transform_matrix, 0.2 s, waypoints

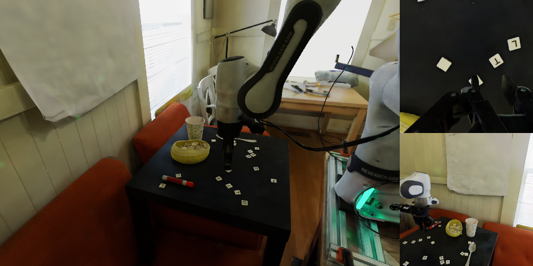R 403 84 79, -4 1 -100, -34 94 2, 34. Camera 206 666 520, 41 -78 -47, -88 -47 1
matrix: -0.939 -0.340 -0.044 0.403 -0.341 0.940 0.006 0.084 0.039 0.020 -0.999 0.079; gripper: 0.034

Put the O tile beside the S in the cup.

matrix: -0.943 -0.333 -0.009 0.329 -0.333 0.943 0.005 0.137 0.007 0.007 -1.000 0.061
